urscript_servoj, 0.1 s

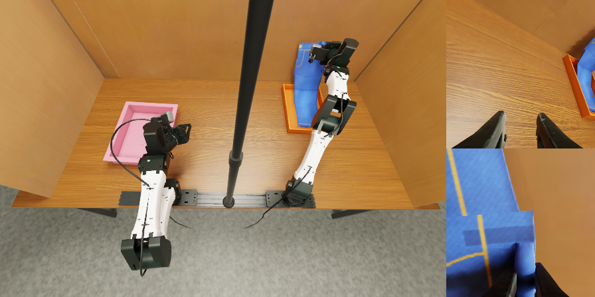R joints -21 143 132 4 -19 -93, 687 -452 295, 99 -3 -11, 11 0 99, 12. L joints 6 30 25 -20 29 -27, 248 193 216, 83 -41 -37, -13 -79 59, 25. Camera -177 48 854, 46 -1 -89, 1 -100 2
servoj([-0.3606, 2.4968, 2.3103, 0.0616, -0.3249, -1.6206]) # right
rq_move(224) # right
servoj([0.0999, 0.5285, 0.4284, -0.3404, 0.5140, -0.4638]) # left
rq_move(187) # left

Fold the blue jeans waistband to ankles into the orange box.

servoj([-0.3959, 2.3186, 1.9627, 0.1993, -0.3577, -1.6342]) # right
rq_move(255) # right
rq_move(185) # left
